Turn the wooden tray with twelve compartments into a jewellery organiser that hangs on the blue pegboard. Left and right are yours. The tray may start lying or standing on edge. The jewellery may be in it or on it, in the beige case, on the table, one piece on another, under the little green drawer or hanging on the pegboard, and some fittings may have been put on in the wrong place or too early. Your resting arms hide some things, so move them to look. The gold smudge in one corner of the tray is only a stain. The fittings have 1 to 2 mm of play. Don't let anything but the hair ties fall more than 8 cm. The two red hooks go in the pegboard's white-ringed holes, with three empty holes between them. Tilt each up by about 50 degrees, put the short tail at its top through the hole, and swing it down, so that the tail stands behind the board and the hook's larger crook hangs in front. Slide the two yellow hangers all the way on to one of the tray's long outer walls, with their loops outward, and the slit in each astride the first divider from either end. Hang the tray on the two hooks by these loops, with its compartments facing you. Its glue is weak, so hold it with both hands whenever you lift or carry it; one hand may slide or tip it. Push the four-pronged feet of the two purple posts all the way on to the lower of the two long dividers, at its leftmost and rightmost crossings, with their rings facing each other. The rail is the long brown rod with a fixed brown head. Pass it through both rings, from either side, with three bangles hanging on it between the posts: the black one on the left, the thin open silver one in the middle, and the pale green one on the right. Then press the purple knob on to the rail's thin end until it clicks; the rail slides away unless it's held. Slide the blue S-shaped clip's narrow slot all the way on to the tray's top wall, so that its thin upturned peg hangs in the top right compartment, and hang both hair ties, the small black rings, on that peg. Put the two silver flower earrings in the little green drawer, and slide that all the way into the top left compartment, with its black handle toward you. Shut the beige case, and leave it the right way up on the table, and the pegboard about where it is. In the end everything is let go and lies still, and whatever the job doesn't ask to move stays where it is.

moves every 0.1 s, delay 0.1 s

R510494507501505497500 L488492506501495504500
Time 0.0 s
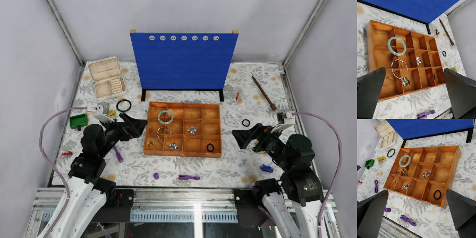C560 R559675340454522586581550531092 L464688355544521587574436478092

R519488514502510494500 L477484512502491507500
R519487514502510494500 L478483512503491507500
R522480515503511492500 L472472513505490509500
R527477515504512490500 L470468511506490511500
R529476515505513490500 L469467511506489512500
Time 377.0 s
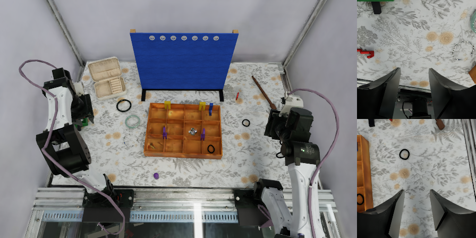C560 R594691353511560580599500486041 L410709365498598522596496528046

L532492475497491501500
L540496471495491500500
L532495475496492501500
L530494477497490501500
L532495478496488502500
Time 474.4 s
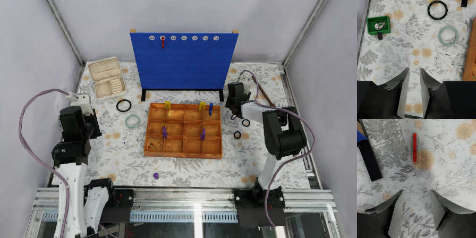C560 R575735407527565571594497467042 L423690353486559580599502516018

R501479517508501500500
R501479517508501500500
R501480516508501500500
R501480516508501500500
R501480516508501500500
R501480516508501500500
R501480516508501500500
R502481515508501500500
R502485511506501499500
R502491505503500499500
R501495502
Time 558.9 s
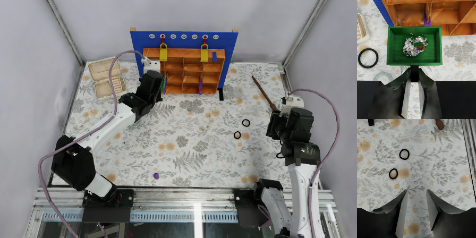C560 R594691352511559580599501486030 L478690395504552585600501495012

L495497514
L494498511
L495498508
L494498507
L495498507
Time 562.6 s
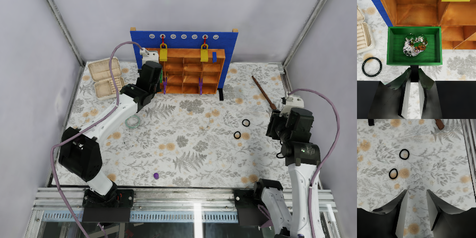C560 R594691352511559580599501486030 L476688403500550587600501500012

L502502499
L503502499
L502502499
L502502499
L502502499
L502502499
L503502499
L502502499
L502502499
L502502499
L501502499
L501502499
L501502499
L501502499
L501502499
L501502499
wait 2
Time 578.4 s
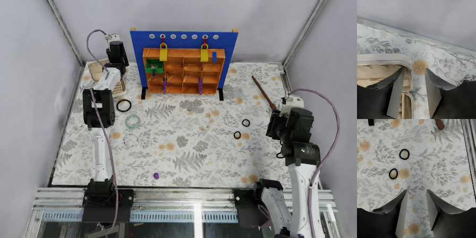C560 R594691352511559580599501486030 L425720465474546585596499529034

L497510500496500500500
L497509498496500500500
L498508496496500500500
L498507495496500500500
L498507495496499500500
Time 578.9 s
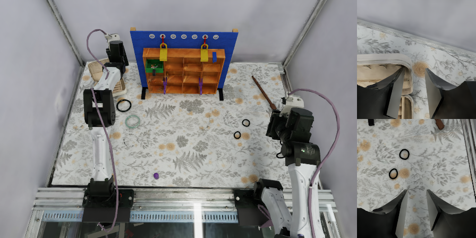C560 R594691352511559580599501486030 L425721466474546585596499529034

L498507495496499500500
L498508495496499500500
L498507495497499500500
L498507496497499500500
L498508496497499500500
L498507495497499500500
L498507495497499500500
L498508495497499500500
L498507496497499500500
L498508496497499500500
L498508496497499500500
L498507495497499500500
L498507496497499500500
L498508495497499500500
L498507496497499500500
L498507495497499500500
L498508495497499500500
L498508496497499500500
L498507496497499500500
L498507496497499500500
L498507496497499500500
L498508495497499500466
L498507495497499500466
L498507496497500500479
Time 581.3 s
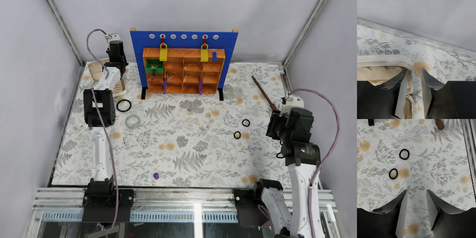C560 R594691352511559580599501486030 L425721466475547585596499529003

L498507496497500500500
L498507496497499500500
L498507496497499500500
L498507496497499500498
L498507496497499500498
L498507496497499500498
L498507496497499500498
L498507496497499500498
L498507496497499500498
L498507496497499500498
L499507496497500500498
L499507496
L499507496
L499507496
L498507496
L498506496
L498506496
L498506496
L499506496
L499506496
L499506496
L499506496
L499506496
L499506496
L499506496
L499506496
L499506496
L499506496
L500503495500500501498
L501500494503500501498
L504496489509500503498
L506492485513500504498
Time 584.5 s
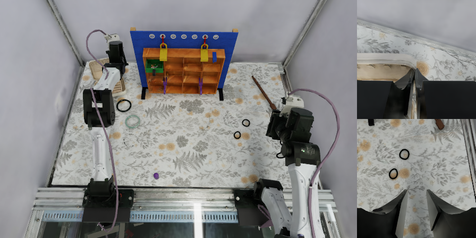C560 R594691352511559580599501486030 L425720465475544587596498529003

L508490480518500506498
L508489479521499508498
L508489485517499507498
L510491487516499507498
L511493487515499507498
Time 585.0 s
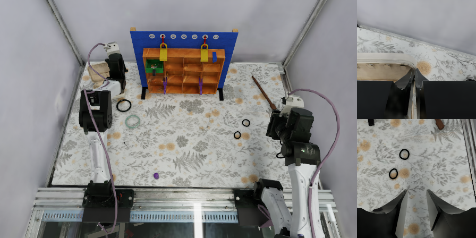C560 R594691352511559580599501486030 L424719458473525593596497529003

L511495485514499507498
L510495487511500506498
L510496488509500505498
L510497488508500505498
L511499487507500505498
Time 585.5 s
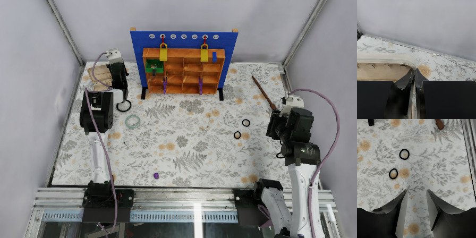C560 R594691352511559580599501486030 L425717454471509595596496529003

L511500489505500505498
L511500489505500504498
L511501489506500504498
L510501491505500504498
L510501493503500503498
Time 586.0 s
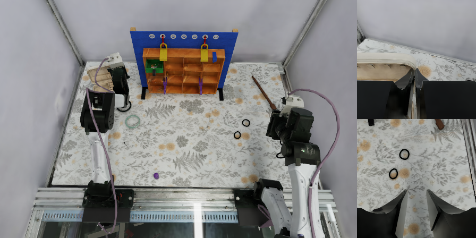C560 R594691352511559580599501486030 L426717452470502596595497530003

L510501496502501503498
L509502496
L509501496
L509502497
L509501497
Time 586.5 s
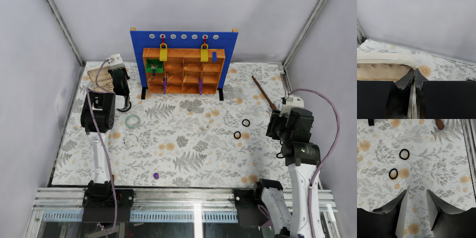C560 R594691352511559580599501486030 L426717451470501596595498530003

L509501497
L509502497
L509502497
L509502497
L509501497
L509501497
L508501498
L508501498
L508502498
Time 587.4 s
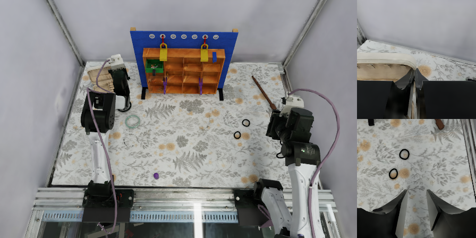C560 R594691352511559580599501486030 L427717451471501596596499529003

L508502498
L508501498
L507501498
L507502498
L507501498
L507501498
L507501498
L508501498
L507502498
L507502499
L507501499
L507501500
L507501500500501500520
L506501500500501500520
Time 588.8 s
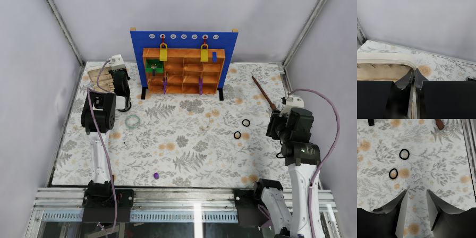C560 R594691352511559580599501486030 L426717450470501595595500530004

L507501500501501500517
L507491502504501499500
L507482504507501498500
L507478504508501498500
L507477505509501498500
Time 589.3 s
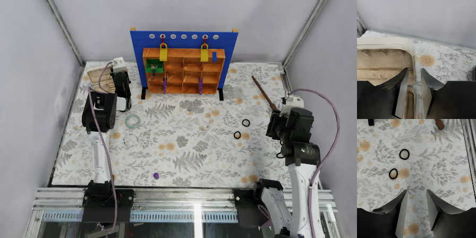C560 R594691352511559580599501486030 L427723449470507595595504530021

L509476498509501498500
L511477491509501498500
L512476486509501498500
L512464488513501497500
L511449494517501497500
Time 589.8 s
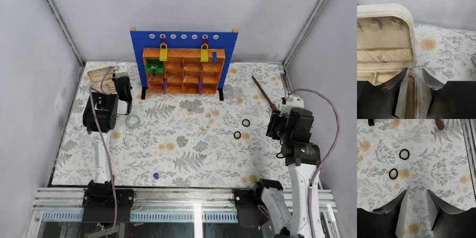C560 R594691352511559580599501486030 L428733443470516594595508529021

L510439499520501496500
L509434503521501496500
L509434503521500496500
L509438502520500496500
L509442501519500496500
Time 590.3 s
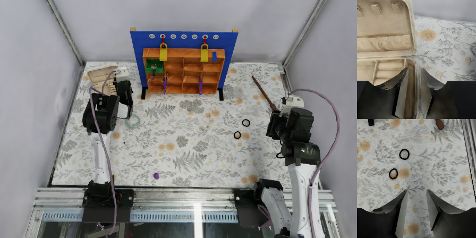C560 R594691352511559580599501486030 L429732439470515594595507529021

L509443501518501496500
L507442504518501496500
L507442507519501496500
L507441509519501496500
L507443509519501496500
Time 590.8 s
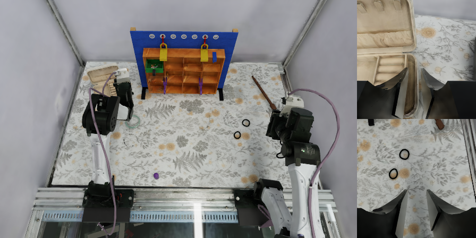C560 R594691352511559580599501486030 L430732437470514594595507529021

L506445509518501496500
L506445509518501496500
L507445509518501496500
L507445509518501496500
L507445509518501496500
L506445509518501496500
L506445509518501496500
L506448508517501496500
L506455507515501497500
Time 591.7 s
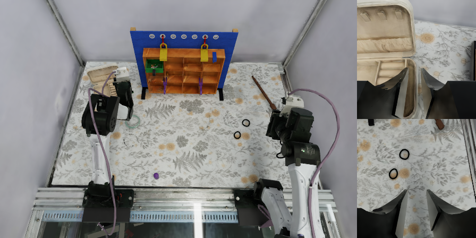C560 R594691352511559580599501486030 L430728438470511595595506529021

L506460506513501497500
L505462506513500497500
L505462506513500497500
L504462506513500497500
L504462506513501497500
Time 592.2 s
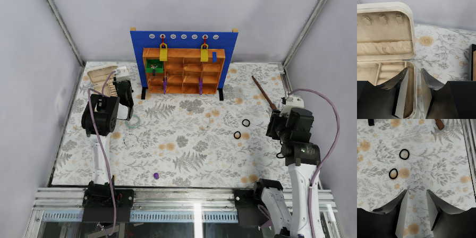C560 R594691352511559580599501486030 L431728438470510595595506529021

L504462506513501497500
L505462506513501497500
L504462506513501497500
L505462506513501497500
L505463506512501497500
L505463506512501497500
L504463506512501497500
L504454506512501497500
L505444506512501497500
L505426505512501497500
L505412504512501497500
L505424504511501497500
L505420505510501497500
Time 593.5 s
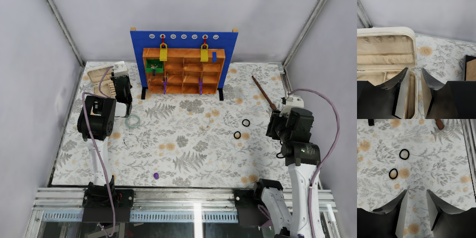C560 R594691352511559580599501486030 L430712437470506595595504530021

L506419505508501497500
L499418516503501497486
L499428515504501497486
L493430524501502497490
L485456527494503497500
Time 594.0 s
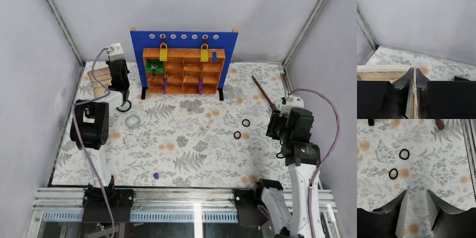C560 R594691352511559580599501486030 L431691442470505595595503530005

L476470534489503497500
L471480536487503496500
L468506532482503494500
L468523527478504493500
L472524520480504492500
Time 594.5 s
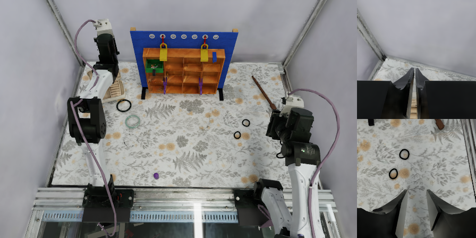C560 R594691352511559580599501486030 L419682455470520593595506529004

L471525513482504491500
L472525507483504489500
L474522504486503489500
L480528503490502490500
L488531501494502491500
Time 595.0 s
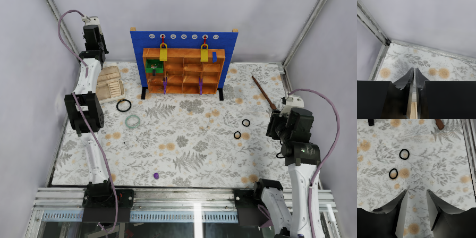C560 R594691352511559580599501486030 L406693457473544586596506527004

L496530502497502493500
L497525505500502494500
L499517507502501495500
L499512510505501495500
L500507511507501496500
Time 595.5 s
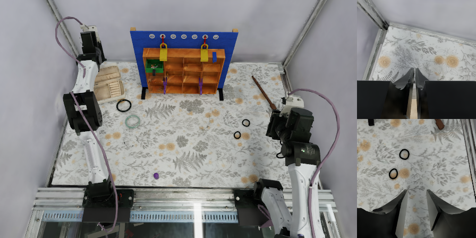C560 R594691352511559580599501486030 L404705455476553581597505525004

L500504513508500496500
L500501513509500497500
L499497515510500497500
L499497514509500497500
L499496514509500497500
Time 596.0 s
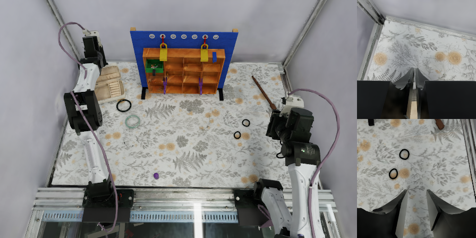C560 R594691352511559580599501486030 L404711454476554581597505525004

L499496514509500497500
L499496513509500497500
L499495513508500497500
L499493513508500497500
L499491513508500497500
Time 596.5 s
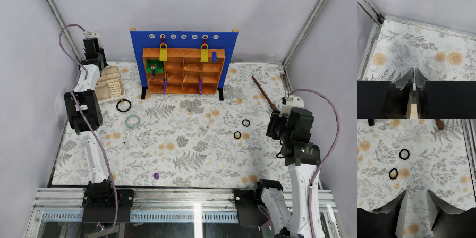C560 R594691352511559580599501486030 L404712455476554581597505525004

L499490513508500497500
L499490513509500497500
L499490513509500497500
L499490513508500497500
L499490512508500497500
L499490512508500497500
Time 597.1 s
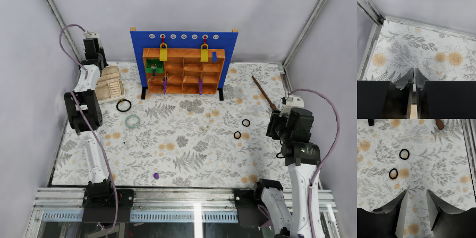C560 R594691352511559580599501486030 L404712455476553581597505525004

L499490512508500497500
L499490512508500497500
L499490512508500497500
L500491511507500497500
L499493509506500498500
L498493506504500499500
L497493504503499499500
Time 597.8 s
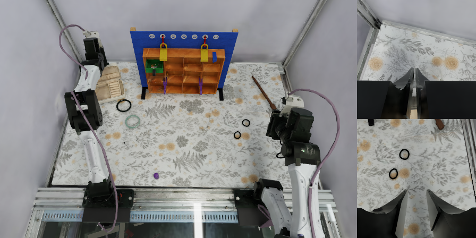C560 R594691352511559580599501486030 L405711457478550584597501525004

L497494503
L497494503
L497494503
L497494503
L497493503
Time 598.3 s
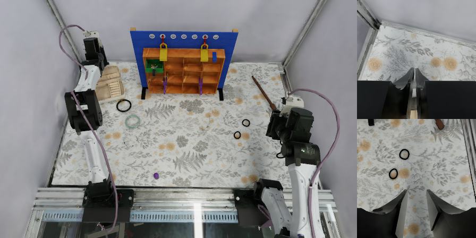C560 R594691352511559580599501486030 L405712457478550584597500525004

L497493503
L497493503
L497492503
L497492503
L499491495
L502491487
L504491478
L507484470
L509486465
L508488465
L509490467
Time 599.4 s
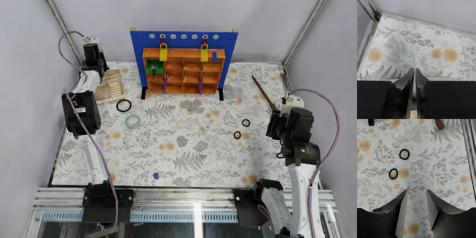C560 R594691352511559580599501486030 L406713448478550584597499526004

L510491469
L512493471
L513493473503500502500
L512494475504500502500
L512493477505499502500
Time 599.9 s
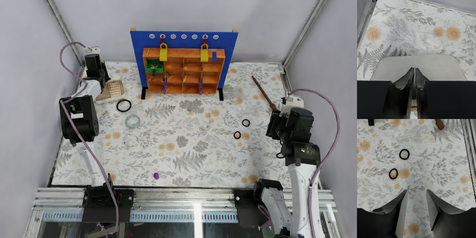C560 R594691352511559580599501486030 L410719436479553582597500525004

L511494479506499502500
L511494481506499502500
L510496483506499502500
L509497485506499502500
L507494490506499502500
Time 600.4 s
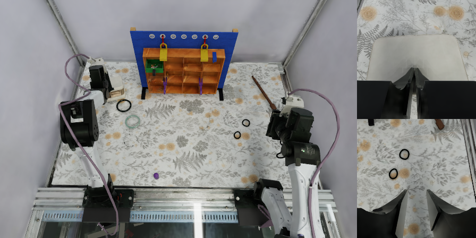C560 R594691352511559580599501486030 L413726427479553582597500525004

L505493494506499502500
L504491498506499502500
L504491498505499501500
L504493497504499501500
L504493497504499501500
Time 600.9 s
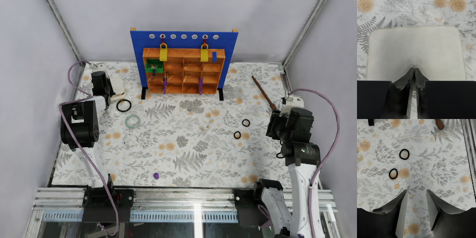C560 R594691352511559580599501486030 L413729425478551583597499525004

L504496497503499501500
L504498497503499502500
L504499497
L505501496
L504500497
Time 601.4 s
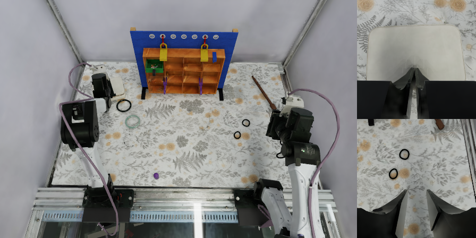C560 R594691352511559580599501486030 L414730425478549584597499526004

L504499497
L503498498
L503499498
L503499498
L503499498
L503499498
L503499498
L503499498
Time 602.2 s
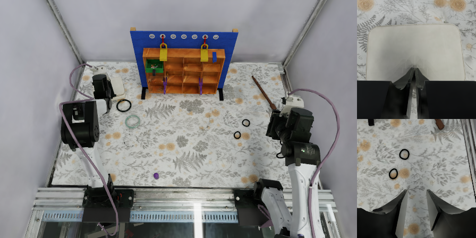C560 R594691352511559580599501486030 L414730425477548585597500526004

L503499498
L502499498
L501499498
L501499498
L501499498
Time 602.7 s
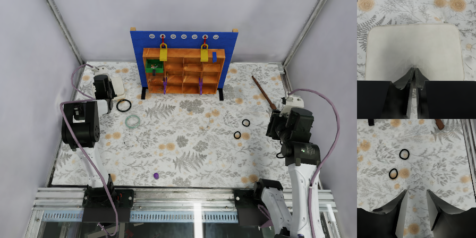C560 R594691352511559580599501486030 L414730424476548585596500527004

L501499498
L501499498
L500499498
L500499498
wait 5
L500502500
L500505500
L500507501
L500506501
L500506501
L500506501
L500506501
L500506501
L500506501
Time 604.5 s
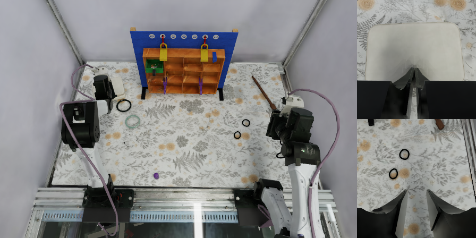C560 R594691352511559580599501486030 L414730424476548585596501527004

L500506501
L500506501
L500506501
L500506501
L500506500
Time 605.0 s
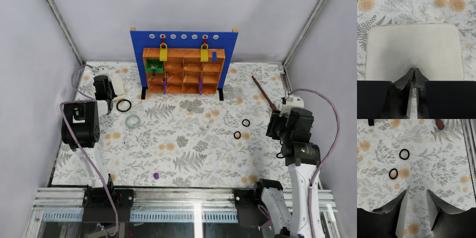C560 R594691352511559580599501486030 L414730424476547585596500527004

L500506499
L500506498
L500506498
L500505498
L500505498
L500505498
L500505498
L500505498
L500505498
L500505498
L500505498
L500505498
L500505498
L500505498
R498505510494499501540 L500495499
R497510521487497501540 L500485501500500500500
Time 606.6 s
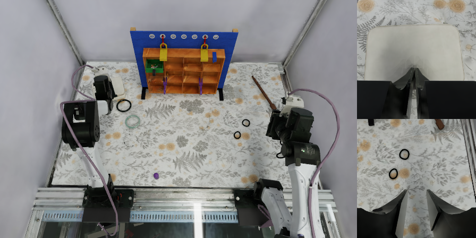C560 R594691352511560579599501486042 L414731425476546585596500527004

R496515530482496502531 L500470500501500500500
R494518532481495502505 L500456498502500501500
R493516526484495501500 L500446497503500501500
R492516521485495501500 L501435491504501501500
R491515522486495500500 L501425488507502501500
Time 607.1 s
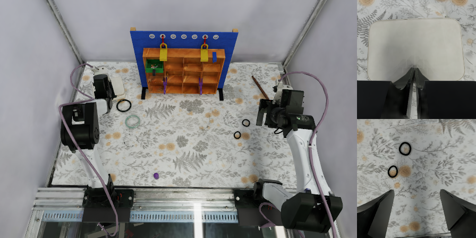C560 R593700365506578562599501490073 L415729421476553582596501527004

R491520524485495501500 L501418484508502501500
R493516514488496500500 L501430490509502501500
R495508505493497500500 L500447495508502501500
R494511506492497500500 L500455489505503501500
R492519514489496500500 L501454480503503501500
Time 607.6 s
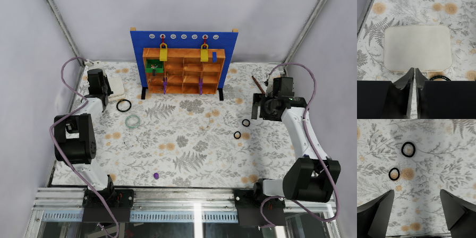C560 R591707371503586551600501492073 L415715416477552582596501527004

R490530521485495500500 L501442471505503502500
R492527514487496500500 L499442477507503502500
R492527510488496500500 L499448472506503502500
R492525511490496500500 L500460466503503502500
R491531515489495500500 L501465458500503501500
